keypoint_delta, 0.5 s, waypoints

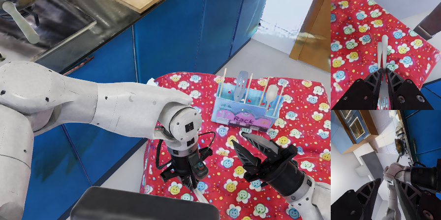R 170 595 366, -75 -45 48, -54 84 -6, 33. L 72 794 348, 18 95 -26, -85 1 -52, 8. Camera 849, 0 79 61, 100 0 0

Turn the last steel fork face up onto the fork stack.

R500500500498504500503497500 L504505506502500503491501496
